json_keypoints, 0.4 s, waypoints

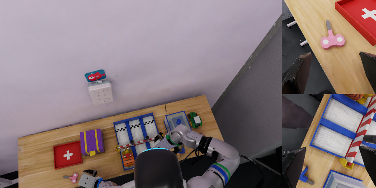R 214 -58 114, -11 38 -92, 79 60 15, 76. L 110 308 29, 30 81 -50, 94 -34 1, 67. Camera -32 31 1159, 44 -1 -90, -5 -100 -1
{"right": {"points": [227.2, -103.6, 224.3, 175.9, -86.6, 107.0, 251.1, -29.3, 121.4]}, "left": {"points": [74.1, 210.9, 89.8, 150.7, 293.3, 29.6, 69.3, 323.0, 29.1]}}

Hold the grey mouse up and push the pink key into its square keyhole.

{"right": {"points": [227.8, -181.1, 232.1, 210.9, -209.0, 107.0, 256.7, -125.3, 119.1]}}
